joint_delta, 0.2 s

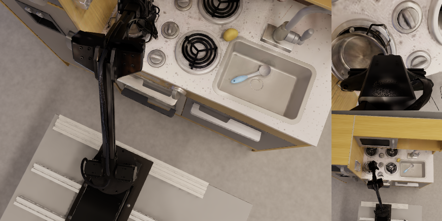R joints 17 42 1 1 46 37, 365 111 44, -1 0 -100, -36 -93 1, 9. Camera 63 -93 832, 15 7 -99, 42 -91 0

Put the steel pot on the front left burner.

R506507494492493501491
